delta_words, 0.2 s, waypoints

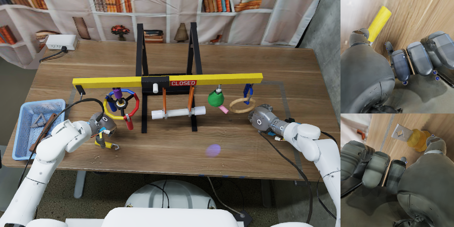R 414 970 549, 41 51 76, 88 0 -48, 55, tips -62 -128 238, -59 -193 236, -27 -142 137, -6 -144 132, 16 -145 128. L -269 967 424, -30 95 -10, 25 18 95, 41, tips -51 144 228, -50 194 228, -21 153 128, -1 156 123, 20 157 118. Camera 1015, 0 87 50, 100 0 0

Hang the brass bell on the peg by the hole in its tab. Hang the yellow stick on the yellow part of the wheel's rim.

R right 4 down 3 away 7 ccw 3 open 3t500499500i500500500r500500500 L right 1 down 4 near 1 tipaway 3 tipright 1 open 3t500500500i500500500m500500500l500500500
